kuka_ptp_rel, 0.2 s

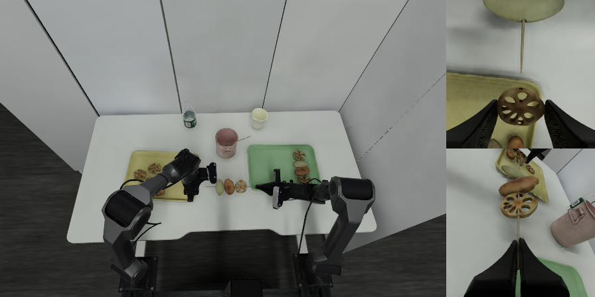R joints -5 114 -32 -81 -64 -27, 293 -135 66, 31 86 -40, 81 -1 59, 1. L joints -33 106 -70 3 58 55, 291 125 80, 2 2 -100, -100 -1 -2, 54. Camera -96 30 1034, 50 -2 -86, -2 -100 2

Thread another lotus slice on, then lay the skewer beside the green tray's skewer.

R: GRIP(0.0)
L: PTP_REL {A1 0.06, A2 -0.09, A3 0.17, A4 -0.31, A5 -0.07, A6 0.60}
L: GRIP(51.9)
